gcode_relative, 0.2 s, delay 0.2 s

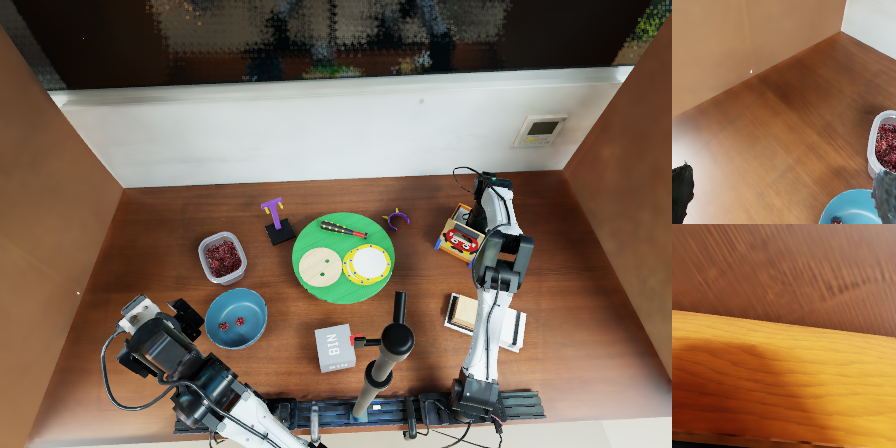R 470 -388 32, -5 -7 -100, -88 48 1, 19. L 128 397 340, 57 69 -45, 77 -64 1, 90. Camera -106 41 1012, 55 0 -83, -3 -100 -2

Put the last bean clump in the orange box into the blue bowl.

T1 G91 G1 X-4.4 Y2.5 Z19.3 A-0.1 B-0.3 C0.1 S16.3
T2 G91 G1 X0.0 Y0.0 Z0.0 A0.0 B0.0 C0.0 S90.2
